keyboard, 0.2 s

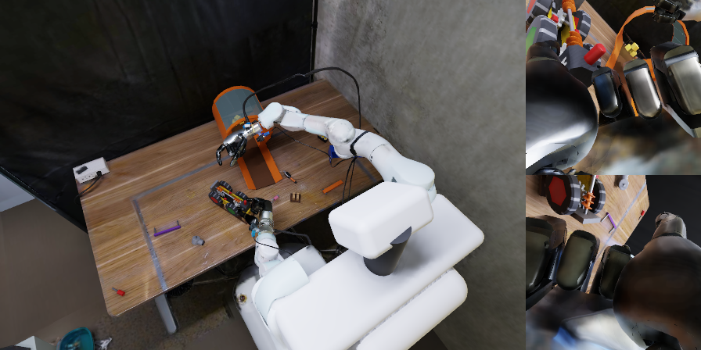R -145 1023 731, -34 17 -93, 80 -46 -38, 48, tips 32 -129 246, 34 -187 246, 32 -137 143, 51 -142 133, 63 -143 118. L -78 1146 609, -81 14 58, 58 2 81, 47, tips -46 138 237, -45 194 237, -17 148 143, 1 156 132, 19 160 122. Camera 1249, 0 83 55, 100 0 0

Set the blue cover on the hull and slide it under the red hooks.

R> z2 L> r25 w1 z3
